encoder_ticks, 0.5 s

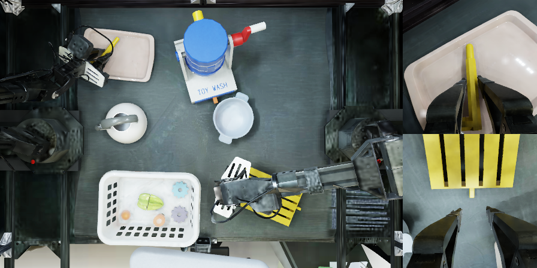R joints 13 20 4 6 72 -144, -120 -75 72, -7 -14 -99, -92 40 0, 30. L joints 61 2 72 9 -34 -2, 267 303 18, 62 -45 -64, -59 -81 -1, 13. Camera 8 16 870, 1 -1 -100, 0 -100 1
2201,2273,2096,2114,2863,411,30,2746,2068,2865,2151,1663,2025,13

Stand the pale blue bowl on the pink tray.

2207,2307,2153,2117,2774,407,29,2746,2057,2866,2154,1673,2022,24
